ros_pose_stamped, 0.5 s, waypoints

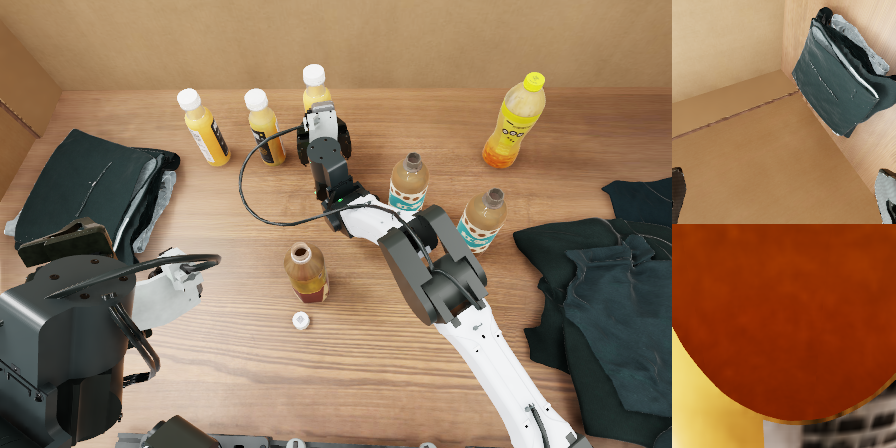R 625 103 81, 98 18 -6, 18 -98 0, 51. L 199 287 355, 77 43 -48, -50 -6 -86, 91. Camera 49 8 752, 44 7 -89, 4 -100 -6
right_pose: {position: {x: 0.6248, y: 0.1028, z: 0.0812}, orientation: {x: -0.725, y: -0.066, z: -0.683, w: 0.062}}
right_gripper: {position: 0.0508}
left_pose: {position: {x: 0.1985, y: 0.2872, z: 0.3553}, orientation: {x: -0.694, y: 0.506, z: -0.214, w: 0.465}}
left_gripper: {position: 0.0910}

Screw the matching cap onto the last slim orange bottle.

right_pose: {position: {x: 0.6290, y: 0.0989, z: 0.0592}, orientation: {x: -0.728, y: -0.072, z: -0.680, w: 0.053}}
right_gripper: {position: 0.0410}
left_pose: {position: {x: 0.1980, y: 0.2881, z: 0.3547}, orientation: {x: -0.696, y: 0.505, z: -0.208, w: 0.467}}
left_gripper: {position: 0.0914}
